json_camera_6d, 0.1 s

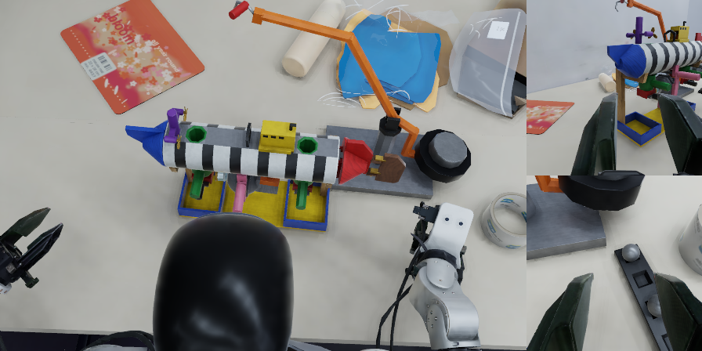R 285 81 918, 31 -46 83, 93 31 -17, 42. L -294 63 775, 71 -69 16, 69 63 -36, 28. Camera 893, 0 -50 -87
{"right": {"position": [0.285, 0.081, 0.918], "rotation": [0.185, -0.830, -0.527, 0.934, 0.315, -0.168], "gripper": 0.042}, "left": {"position": [-0.294, 0.063, 0.775], "rotation": [-0.147, -0.362, -0.921, 0.690, 0.629, -0.357], "gripper": 0.028}}

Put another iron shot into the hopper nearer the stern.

{"right": {"position": [0.291, 0.084, 0.926], "rotation": [0.179, -0.834, -0.522, 0.933, 0.312, -0.179], "gripper": 0.042}, "left": {"position": [-0.294, 0.063, 0.775], "rotation": [-0.149, -0.361, -0.921, 0.690, 0.629, -0.358], "gripper": 0.028}}
